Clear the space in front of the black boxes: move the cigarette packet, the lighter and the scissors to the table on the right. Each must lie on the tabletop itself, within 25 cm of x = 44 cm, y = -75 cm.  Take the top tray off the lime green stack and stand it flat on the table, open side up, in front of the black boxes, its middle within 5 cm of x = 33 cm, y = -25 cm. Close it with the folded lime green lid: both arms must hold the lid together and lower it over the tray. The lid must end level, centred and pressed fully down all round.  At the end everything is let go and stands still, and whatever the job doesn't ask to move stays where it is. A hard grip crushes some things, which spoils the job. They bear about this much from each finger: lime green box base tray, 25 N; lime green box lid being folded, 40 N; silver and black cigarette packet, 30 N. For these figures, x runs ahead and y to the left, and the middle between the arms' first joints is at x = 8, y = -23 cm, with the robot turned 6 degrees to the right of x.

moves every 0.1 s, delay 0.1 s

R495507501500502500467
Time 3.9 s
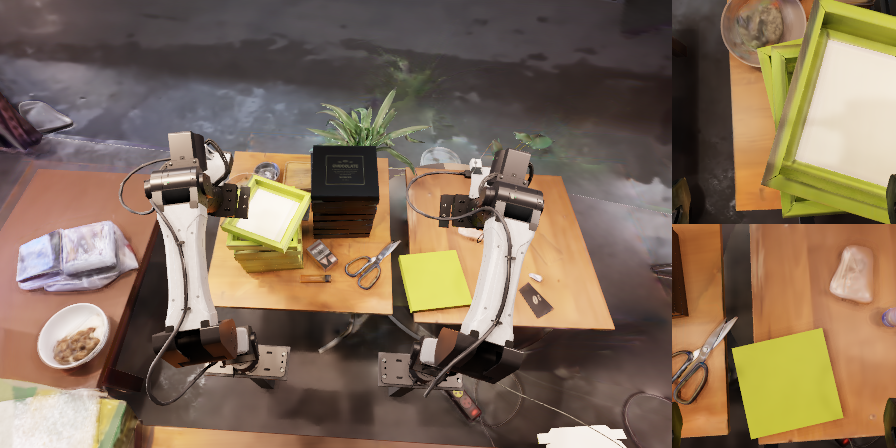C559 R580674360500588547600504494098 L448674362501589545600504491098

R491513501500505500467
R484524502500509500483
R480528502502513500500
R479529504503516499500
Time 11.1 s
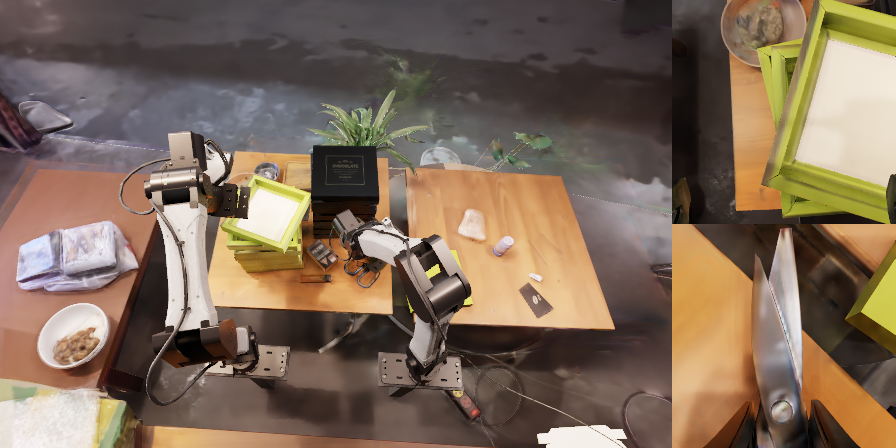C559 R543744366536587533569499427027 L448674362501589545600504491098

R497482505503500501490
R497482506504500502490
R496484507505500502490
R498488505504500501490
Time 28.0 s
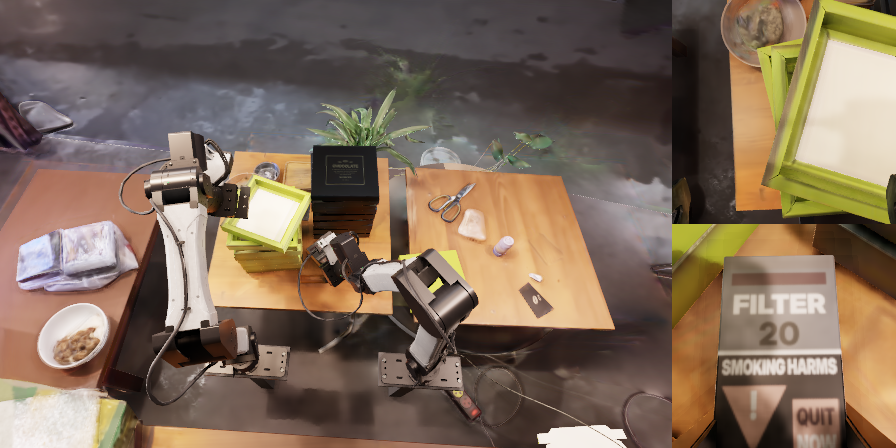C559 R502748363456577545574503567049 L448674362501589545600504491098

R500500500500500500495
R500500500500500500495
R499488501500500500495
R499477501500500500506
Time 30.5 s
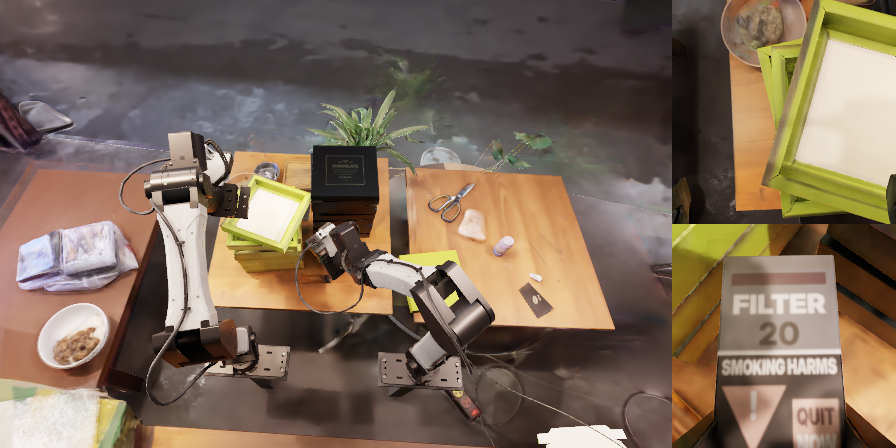C559 R501737363456577545574503567049 L448674362501589545600504491098

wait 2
R511500498499502500500
R522500497499505500500
R536500495499508499500
R547505492498510498500
R551508491497511498500
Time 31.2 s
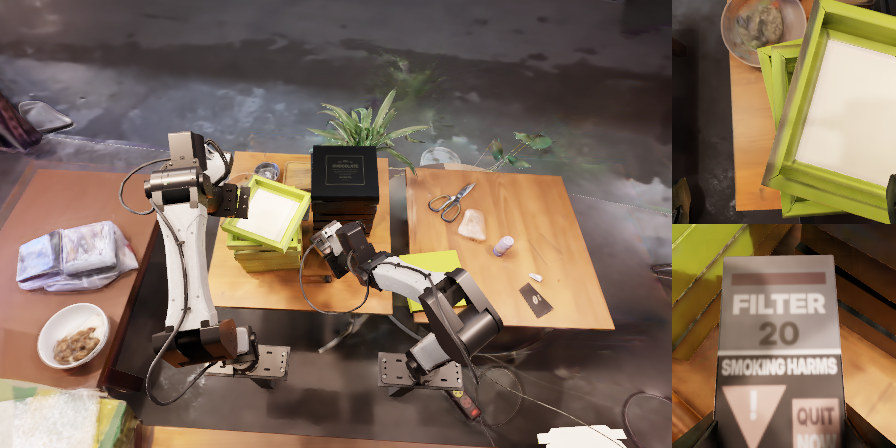C559 R508733364456574551578503563049 L448674362501589545600504491098

R551510488496511497500
R551511487495510497500
R550511487495509497500
R550511488494509497500
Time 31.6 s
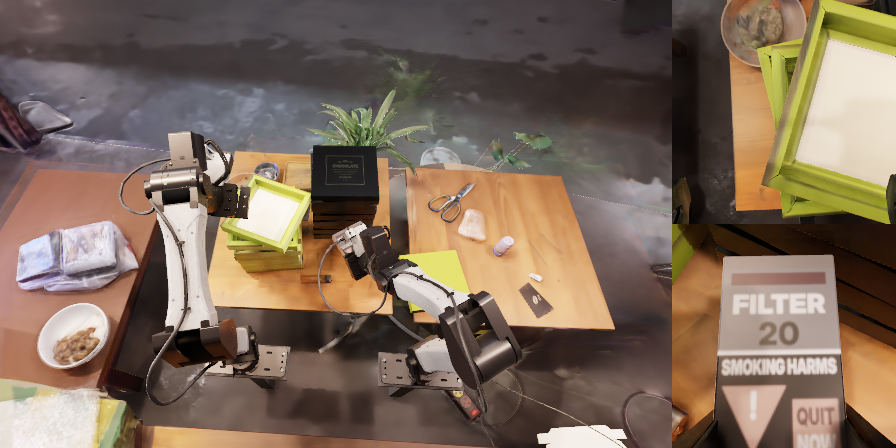C559 R524732363464573557586503551049 L448674362501589545600504491098

R548512488494508497500
R546513490494507497500
R545514492493506498500
R543514496493506498500
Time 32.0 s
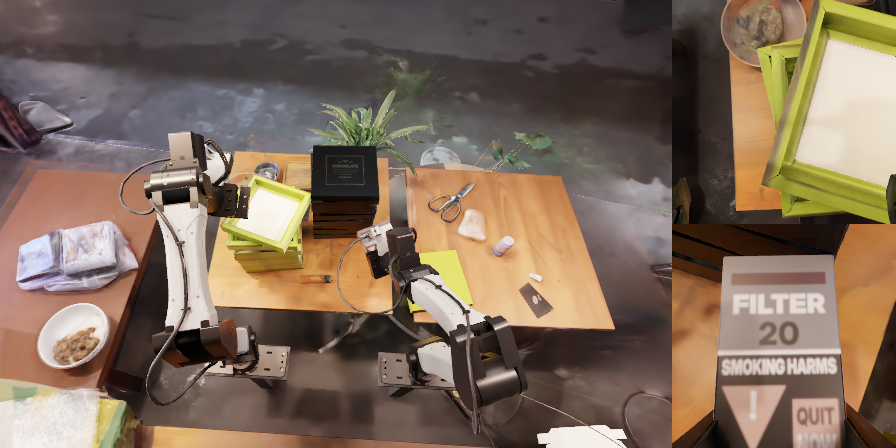C559 R540731365472573562592502539049 L448674362501589545600504491098

R541513499493505498500
R537511504494504499500
R535509509495504499500
R533507516496504500500
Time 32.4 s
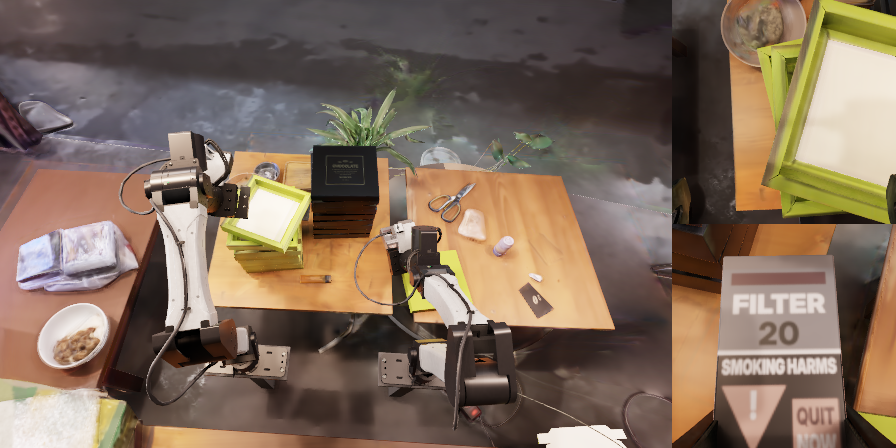C559 R554732367480575562596502528049 L448674362501589545600504491098

R532504519497504500500
R532504522497504500500
R531503523498504500500
R531503524498504501500
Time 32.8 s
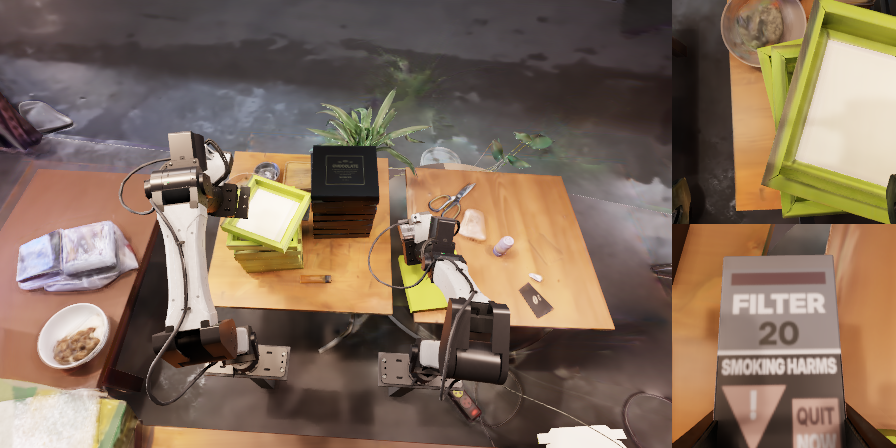C559 R566732375486577563598503519049 L448674362501589545600504491098

R532503524499504501500
R533505525499505501500
R533506524499505501500
R528516521498504501500
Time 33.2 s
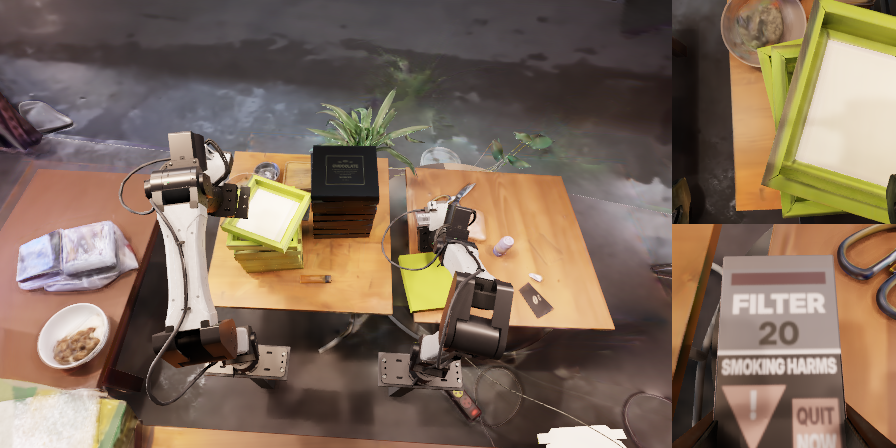C559 R577732383491576564599503511049 L448674362501589545600504491098

R523523516498503501500
R515525510
R508526505
R504523503
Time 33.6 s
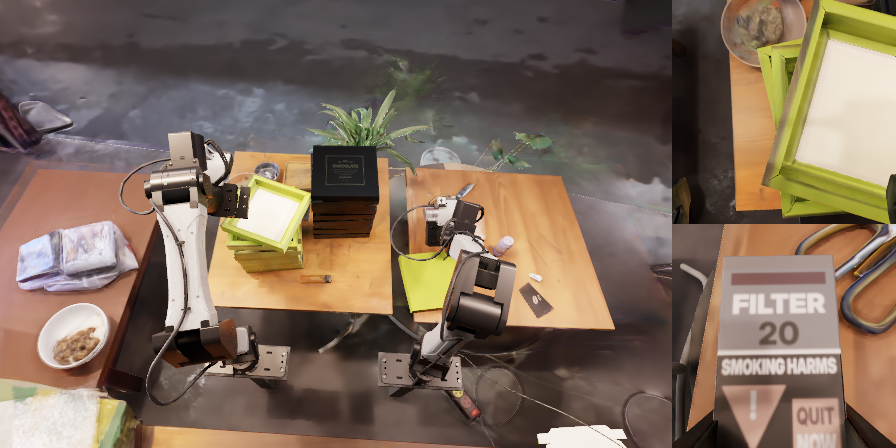C559 R583737387493578563600503506049 L448674362501589545600504491098

R502522502
R501523499
R500523495
R500523493497499501500
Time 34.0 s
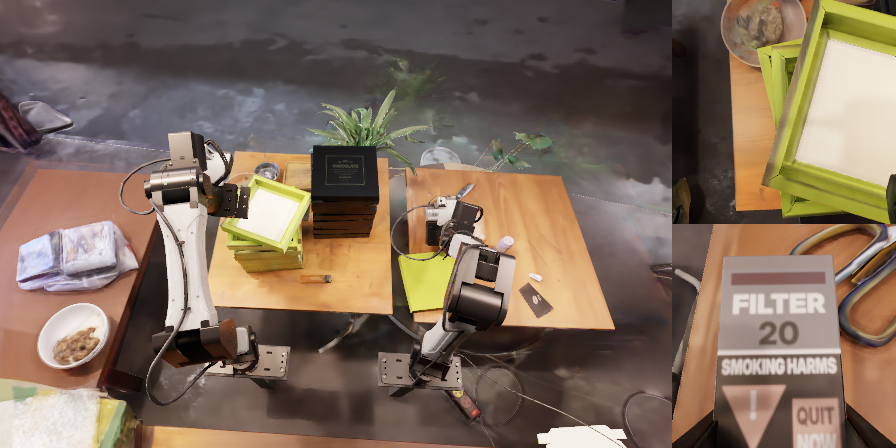C559 R584740390494576565600502506049 L448674362501589545600504491098

R500523492497499501500
R499524491497499501500
R499525491496499502500
R499523491496499502500
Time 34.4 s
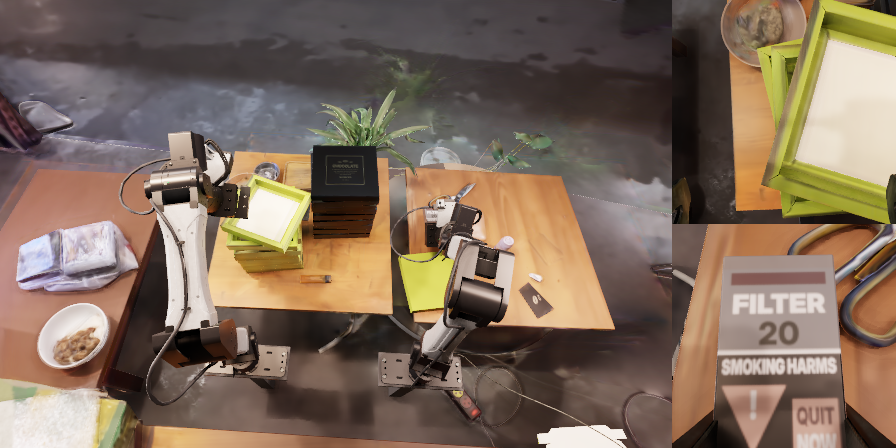C559 R584742390494575566600502506049 L448674362501589545600504491098

R499521492496499502500
R499518491496499502538
R499517490496499502538
R499518489495499502522
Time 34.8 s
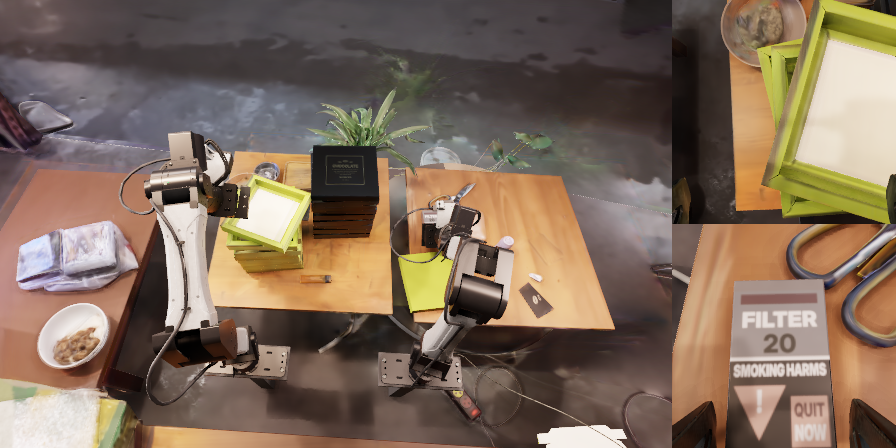C559 R584743391494574567600502506086 L448674362501589545600504491098

R499518489495499502500
R499518488495499502500
R498516489495499502500
R498510493497499501500
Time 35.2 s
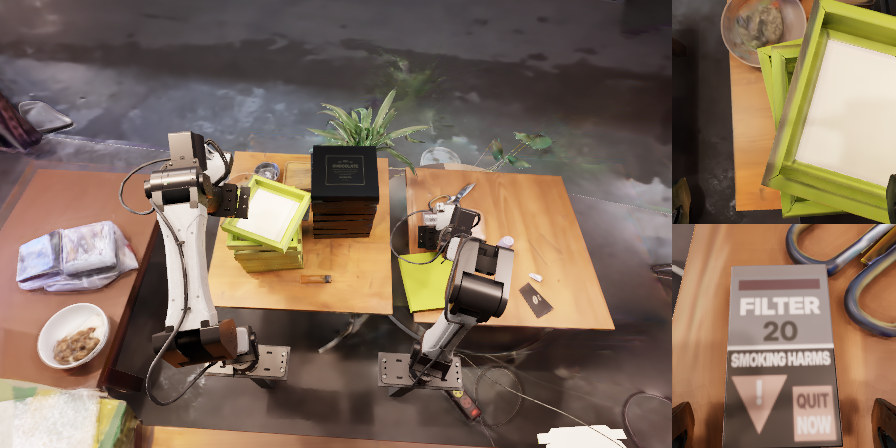C559 R584747388493576564600503506086 L448674362501589545600504491098

R499504498
hold
hold
hold
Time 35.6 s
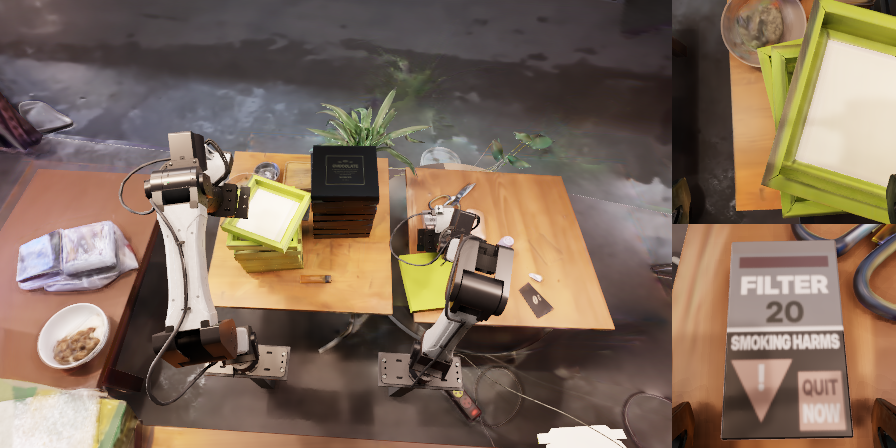C559 R584747388493577564600504507086 L448674362501589545600504491098

hold
R500489499
R500478499
R498463499500499500500
R498448501501498500500
R498448504503498499500
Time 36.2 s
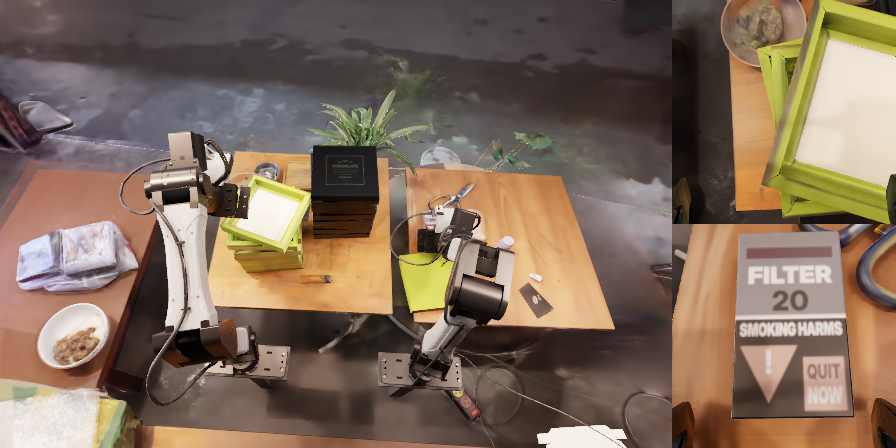C559 R583742387492578562600504508086 L448674362501589545600504491098

R487458497502492500500
R475473487500486500500
R464484481499481501500
R458488480500477500500
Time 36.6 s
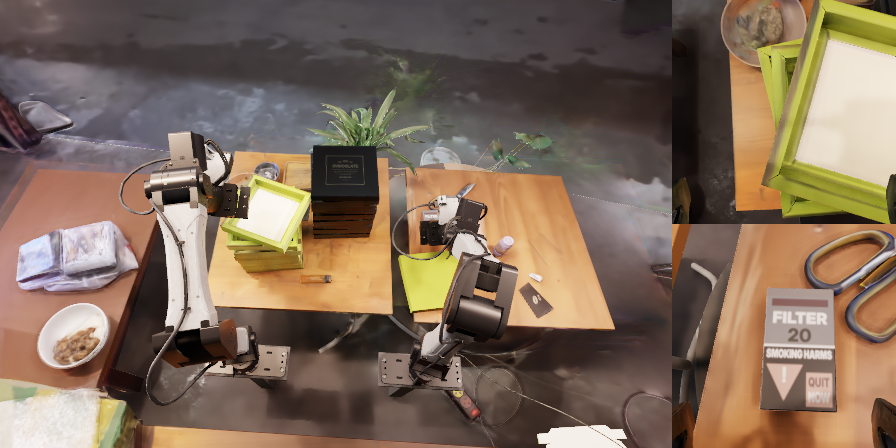C559 R580732386487576563599503516086 L448674362501589545600504491098

R453494478501475501475
R452497476500474501475
R453496477501474501487
R453493478502474501500
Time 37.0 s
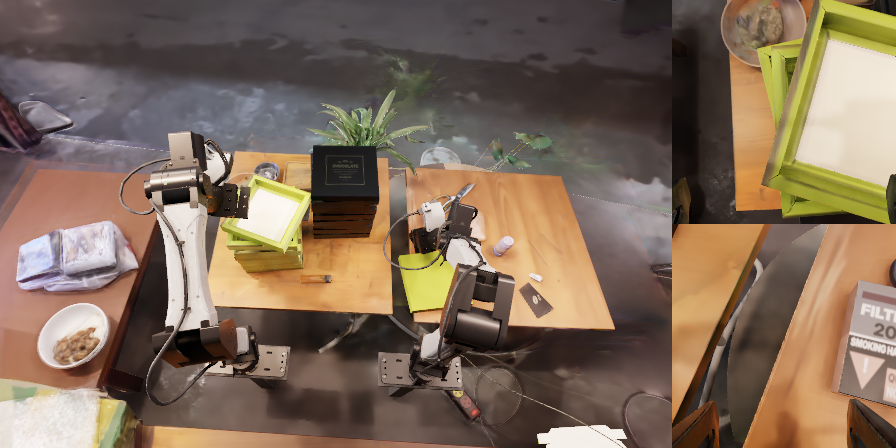C559 R566733380471577557592505540062 L448674362501589545600504491098

R454493478503474501500
R454494477503474501500
R454495477502474502500
R454494477502474502500
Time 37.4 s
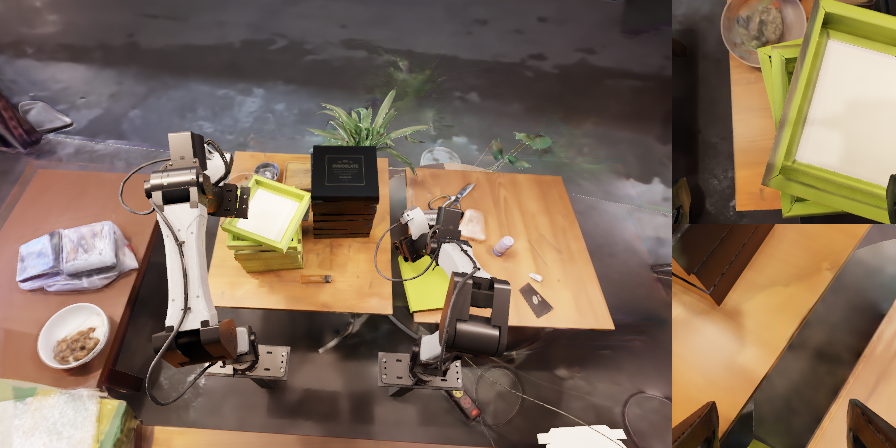C559 R553733374457575550579504561062 L448674362501589545600504491098

R455494476502474502500 L508502501500502500460
R455494475502474502500 L516504501499504500460
R456495474501474502500 L527507502499506500460
R456495474501474502500 L533509502499506499477
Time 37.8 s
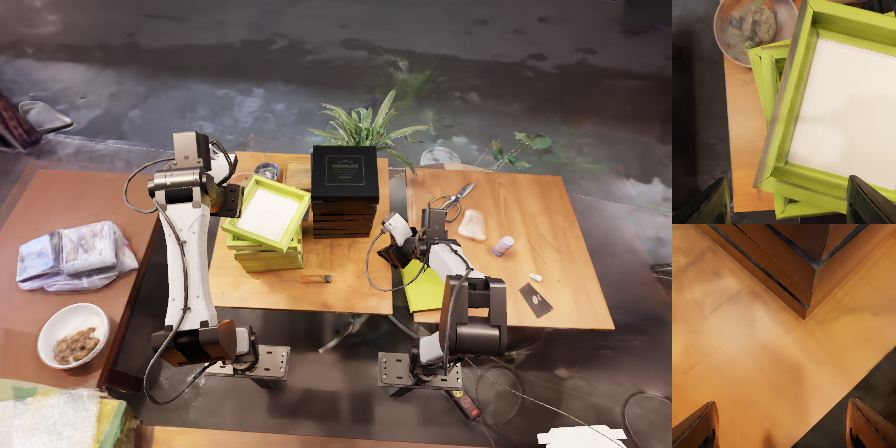C559 R539733368445574538561504579062 L452675362503590544599504486050

R456495474501474503500 L535510502499506499486
R457496474500475503500 L534509502499505500500
R457496475500475503500 L534507502500505500500
R457497476499475503500 L534508503500505500500
